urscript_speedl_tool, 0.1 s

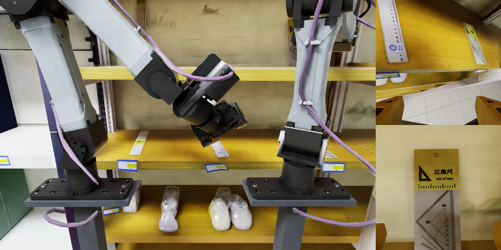R 421 -75 799, 2 -13 99, 100 1 -2, 92. L 98 172 517, 55 50 67, 78 -59 -21, 61. Camera 293, 0 29 96, 100 0 0

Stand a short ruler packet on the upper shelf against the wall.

speedl(in_tool([0.000, 0.000, 0.000, 0.00, 0.00, 0.00]), a=5) # right
rq_move(0) # right
speedl(in_tool([-0.003, -0.059, 0.051, 0.18, 0.09, 0.10]), a=5) # left
rq_move(91) # left
